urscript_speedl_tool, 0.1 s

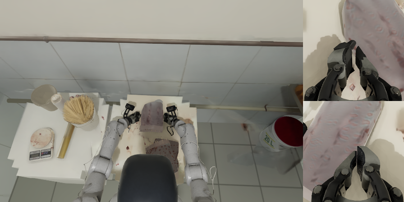R 83 1284 562, -56 51 66, 83 38 41, 0. L -107 1287 568, 60 53 60, 80 -36 -48, 0. Camera 1319, -1 88 48, 100 1 0

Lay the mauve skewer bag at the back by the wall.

speedl(in_tool([0.006, -0.001, 0.000, -0.02, 0.07, 0.00]), a=5) # right
rq_move(255) # right
speedl(in_tool([0.000, -0.004, 0.002, 0.00, 0.02, 0.02]), a=5) # left
rq_move(255) # left
